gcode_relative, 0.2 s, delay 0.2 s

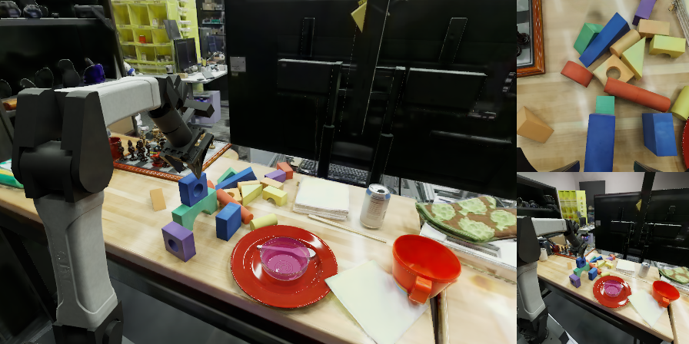R 393 126 177, 51 1 -86, 0 -100 -1, 61. Camera -88 -338 537, 77 41 -49, 47 -88 1

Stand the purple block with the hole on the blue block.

G91 G1 X-14.0 Y-9.0 Z1.6 A-1.8 B-0.4 C8.7 S61.6
